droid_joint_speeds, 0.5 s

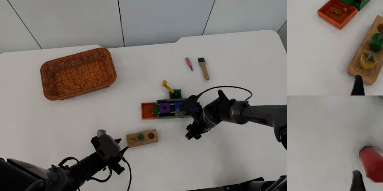R joints 20 110 -41 1 28 -7, 236 -187 67, 0 2 -100, 53 -85 -1, 47. L joints -40 110 -11 21 -51 0, 213 92 82, 43 -63 -65, -82 -57 1, 30. Camera 76 34 846, 38 -6 -92, -14 -99 0

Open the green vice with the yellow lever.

[0.02, 0.35, -0.87, -0.17, 0.28, 0.81, 0.60, 0.00, 0.00, 0.00, 0.00, 0.00, 0.00, 0.69]
